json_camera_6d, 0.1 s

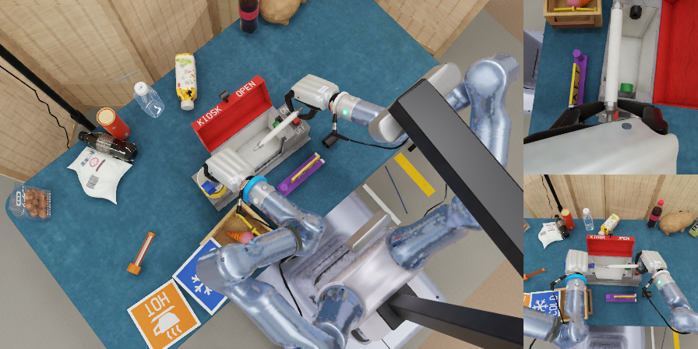R 92 -163 1116, -29 49 82, -72 -67 14, 15, tips -2 82 128, 0 121 134, -11 89 83, -29 88 79, -49 93 78. L -88 -8 1072, -10 11 99, -65 -76 2, 21, tips 8 72 133, 10 117 139, 16 85 84, 33 86 78, 51 92 73. Camera 1292, 1 -22 -98
{"right": {"position": [0.092, -0.163, 1.116], "rotation": [-0.624, 0.550, -0.555, -0.724, -0.675, 0.145], "gripper": 0.015, "thumb": [-0.002, 0.082, 0.128], "index": [0.000, 0.121, 0.134], "middle": [-0.011, 0.089, 0.083], "ring": [-0.029, 0.088, 0.079], "little": [-0.049, 0.093, 0.078]}, "left": {"position": [-0.088, -0.008, 1.072], "rotation": [-0.753, 0.641, -0.148, -0.650, -0.760, 0.017], "gripper": 0.021, "thumb": [0.008, 0.072, 0.133], "index": [0.010, 0.117, 0.139], "middle": [0.016, 0.085, 0.084], "ring": [0.033, 0.086, 0.078], "little": [0.051, 0.092, 0.073]}}

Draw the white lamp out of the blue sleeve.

{"right": {"position": [0.093, -0.164, 1.116], "rotation": [-0.623, 0.550, -0.557, -0.724, -0.675, 0.144], "gripper": 0.000, "thumb": [-0.002, 0.082, 0.128], "index": [0.000, 0.120, 0.134], "middle": [-0.011, 0.089, 0.083], "ring": [-0.029, 0.088, 0.080], "little": [-0.049, 0.093, 0.078]}, "left": {"position": [-0.089, -0.007, 1.071], "rotation": [-0.755, 0.639, -0.146, -0.648, -0.761, 0.019], "gripper": 0.000, "thumb": [0.008, 0.072, 0.133], "index": [0.010, 0.117, 0.139], "middle": [0.016, 0.085, 0.084], "ring": [0.033, 0.086, 0.078], "little": [0.051, 0.092, 0.073]}}
